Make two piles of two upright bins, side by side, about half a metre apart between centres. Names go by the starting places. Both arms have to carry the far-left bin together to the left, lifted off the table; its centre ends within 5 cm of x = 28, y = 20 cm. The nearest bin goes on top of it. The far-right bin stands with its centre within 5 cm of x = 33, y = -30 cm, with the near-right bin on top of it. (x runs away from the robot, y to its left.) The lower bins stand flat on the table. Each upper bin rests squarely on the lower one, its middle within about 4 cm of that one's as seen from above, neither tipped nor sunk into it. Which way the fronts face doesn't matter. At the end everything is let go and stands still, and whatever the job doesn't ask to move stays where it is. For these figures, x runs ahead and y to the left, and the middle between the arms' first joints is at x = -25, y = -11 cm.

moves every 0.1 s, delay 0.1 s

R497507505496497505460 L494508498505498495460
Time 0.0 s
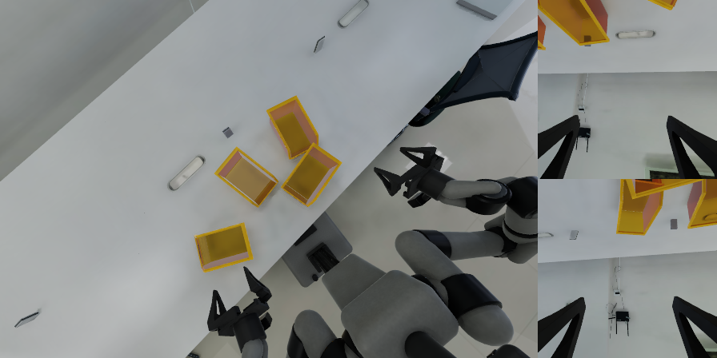C584 R578632278453564561420498440089e662644223 L476632201454563562421502439089e506645104

R493515509492493510460 L488518495510496491460
R490524516488490516469 L480530492516493485469
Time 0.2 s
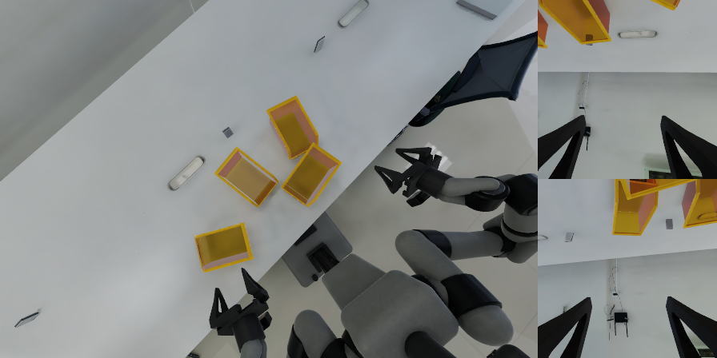C584 R576636280446564555423489437056e662647223 L474635200456562565422511438056e510649104

R485528516486487519489e485534506 L477535493520492481489e537556515
R480533518485485518500e481533513 L476543497521492478500e535557523
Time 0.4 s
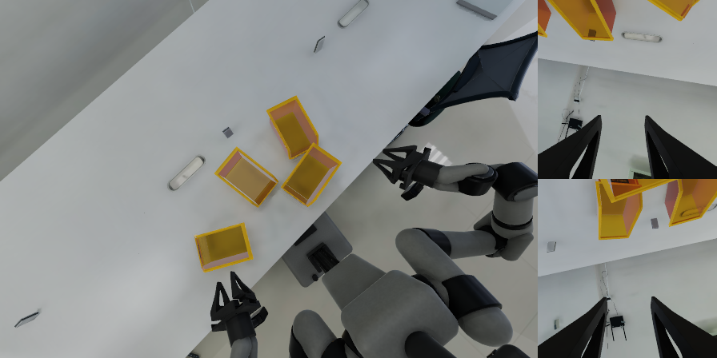C584 R574643283434562542431471433044e659653223 L468643199461559570429529436044e517658106

R474532517487483518500 L477545502520493478500
R467537516487482515500 L484553513512496479500
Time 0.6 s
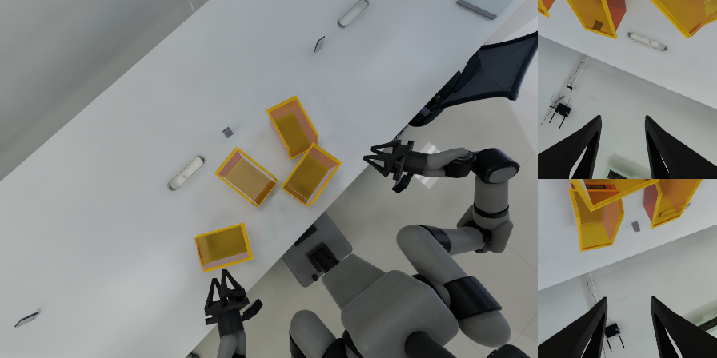C584 R568651286422557527444457429044e655659227 L464653199466555576438548438044e522667110

R461540514486481512500e488501531 L488558522507498480500e505524520
R456539511488482506500e494480542 L498554534496501486500e487513515
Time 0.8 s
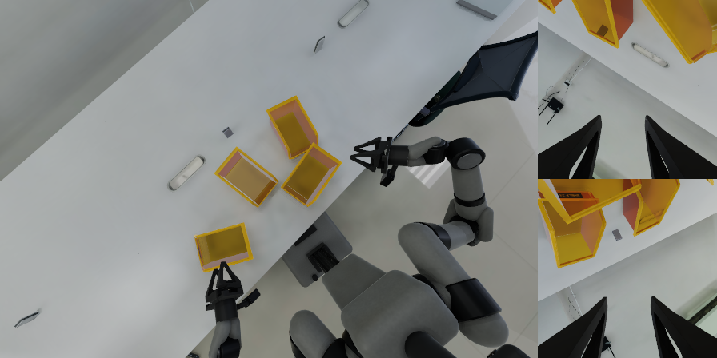C584 R560660289414550510459443429044e652660232 L462665204474557578447559439044e524672113

R454541507491482499500 L505549542488503491500
R450538502493483493500 L514541549478505499500
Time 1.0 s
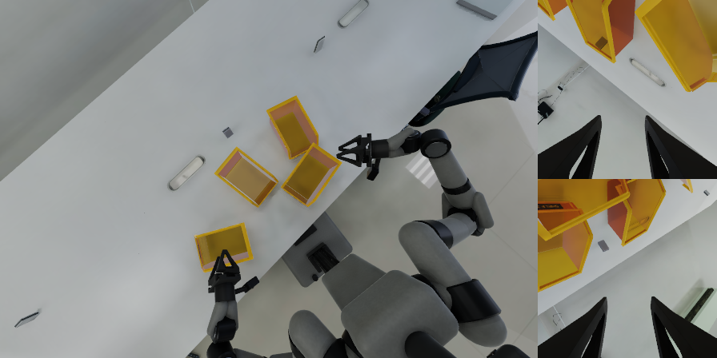C584 R550670289413549495468436430044e651655241 L461676211479564574452560435044e519672115

R450535501495485489500 L522537551473507502500
R447530501497488485500 L525528551471507506500
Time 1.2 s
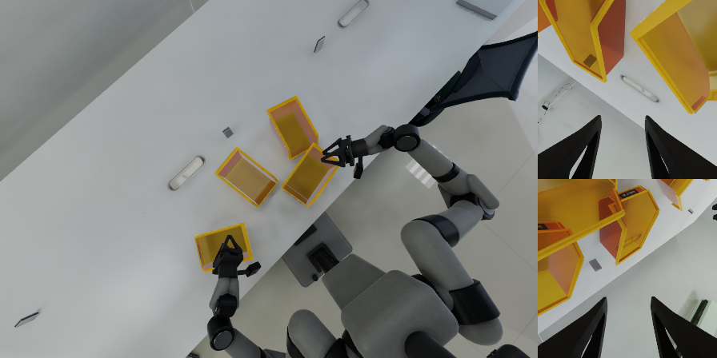C584 R542679288418555483470434431044e646649251 L466685222483577562451548427044e508669117

R440530499497489483500e427507539 L522523547470506508500
R432527491497490480500e415511533 L522512550473506510500
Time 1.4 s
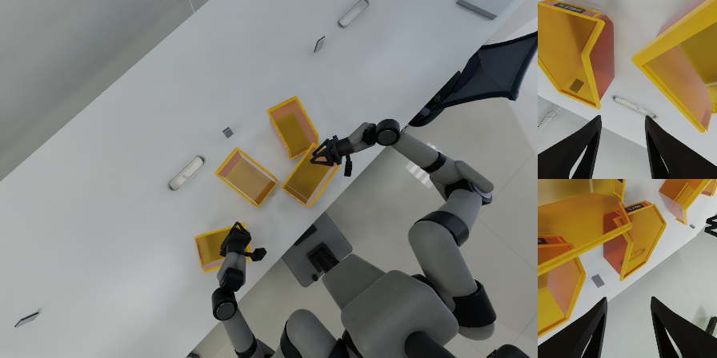C584 R533688288427564476466435432044e634648259 L473693230484588545446530421044e496665125

R430519489497492480500 L516508548472505512500e443462571
R441514489497495481500 L514509543472504512500e462472578
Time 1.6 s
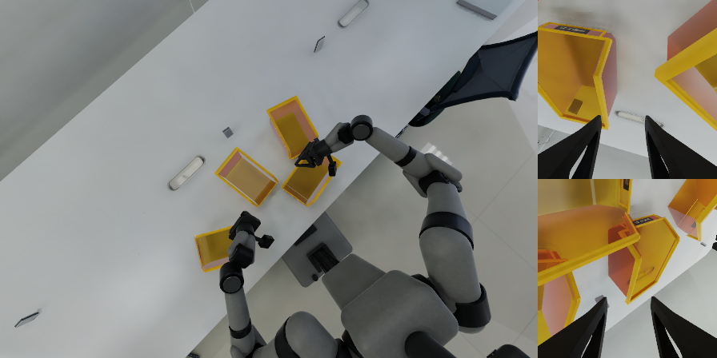C584 R520695285440574470459439432044e618649264 L476696237480594529442513419044e487661136

R448513490497497482500 L516505543474504512500e465455582
R462508489498498487500 L512495537483503510500e474452565
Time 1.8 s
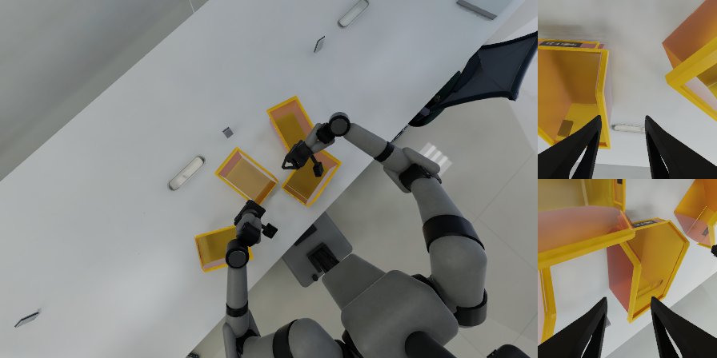C584 R510699284450580467452443433044e603647267 L481701244477597511440495420044e480654149

R473504492499498490500 L503490527490502509500e483457547
R488500496500499495500e480484503 L496491516497501506500
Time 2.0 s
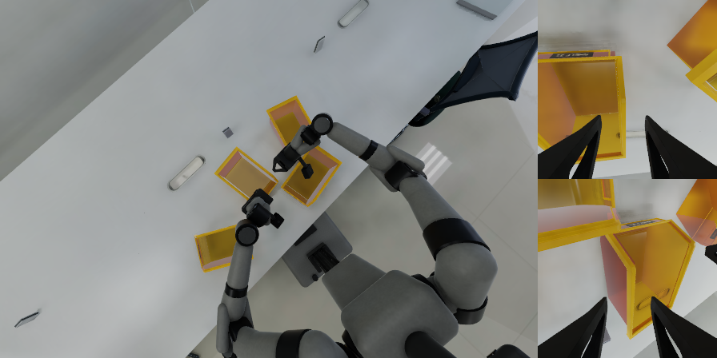C584 R504700281456583466449445434044e595644268 L482699249471596503440484421044e477646159

R498500501e494488503 L500494507
R501498501 L503499502
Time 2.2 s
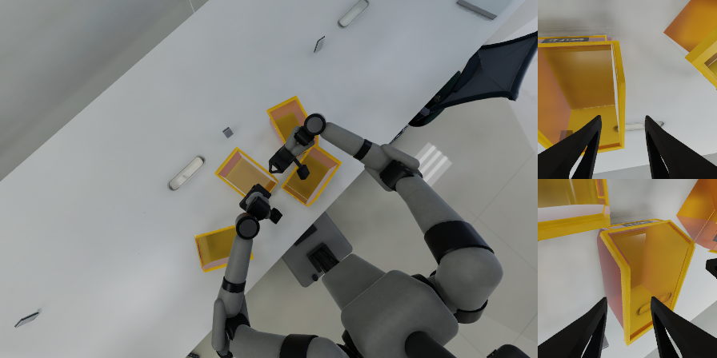C584 R503701281458584465448447433044e592642268 L481698250469595502441482421044e476643161

R502498503 L503500502
R501498502 L503500502
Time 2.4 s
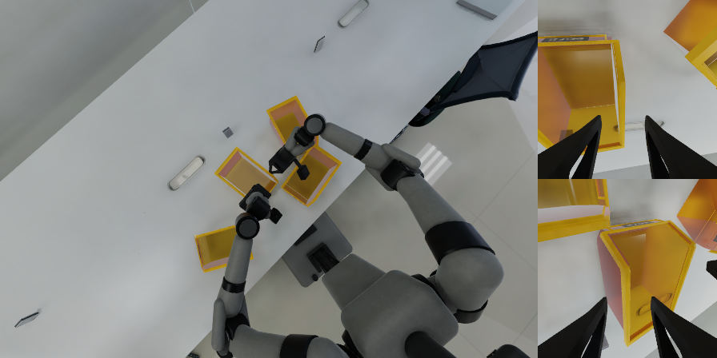C584 R503701281458584466448447433044e592642268 L481698250469595502441482421044e476643161

R501499501 L503500501
R502500501 L503500501
